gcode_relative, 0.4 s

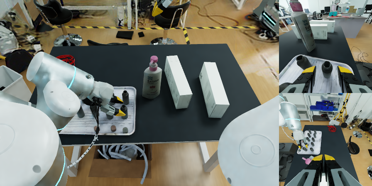R 817 -36 403, -1 57 -82, 100 2 0, 0. L 589 102 78, 14 -68 -71, -98 -20 -1, 58. Camera 125 32 757, 63 -1 -78, -1 -100 1

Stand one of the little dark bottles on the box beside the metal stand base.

T2 G91 G1 X1.4 Y-4.3 Z-6.4 A-0.1 B0.0 C0.2 S13.8
